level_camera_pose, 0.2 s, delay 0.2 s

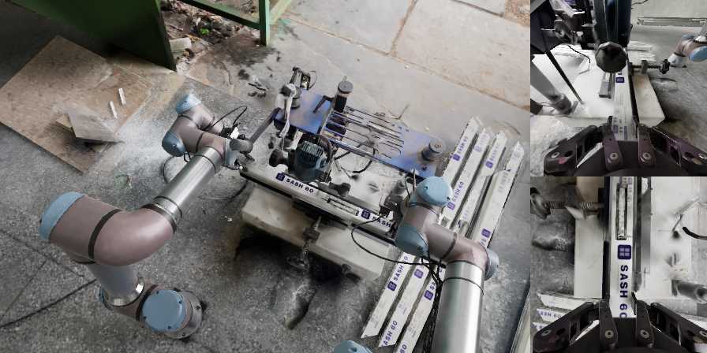R 417 1049 320, -1 100 -1, 44 1 90, 41. L -62 1047 557, 60 74 -30, -44 -1 -90, 41. Camera 1253, 0 90 44, 100 0 0
R604762330499600499544501590041 L484762389560574470456499410041

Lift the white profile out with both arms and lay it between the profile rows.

R603760328499600500544500590022 L483760387560574470456500410022
